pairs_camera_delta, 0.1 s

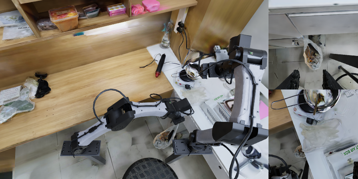R 372 -75 701, 0 10 99, 100 -1 0, 94. L 277 172 890, 48 34 81, 30 80 -51, 29. Camera 857, 0 -54 -84

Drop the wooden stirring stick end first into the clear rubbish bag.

R: position x=+0 y=+0 z=+0 | L: position x=-46 y=-17 z=-14 rotation rx=-1.3 ry=-3.9 rz=-3.6 grip=+1
